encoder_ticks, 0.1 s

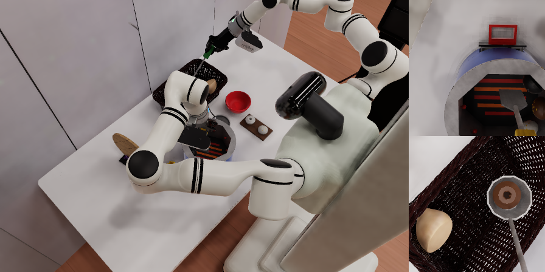R joints 58 72 52 55 -82 48 -127, 565 -207 223, 49 35 -79, 50 63 59, 18. L joints -64 -57 -59 -110 84 -77 173, 308 105 290, 13 -29 -95, 90 43 -1, 19. Camera -96 540 1202, 36 -39 -85, -74 -68 0
2710,2869,2634,2672,1117,2592,598,18,1322,1394,1381,796,3007,1173,4017,19

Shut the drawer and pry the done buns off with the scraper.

2652,2899,2632,2697,1104,2519,556,0,1322,1394,1381,796,3007,1173,4017,0
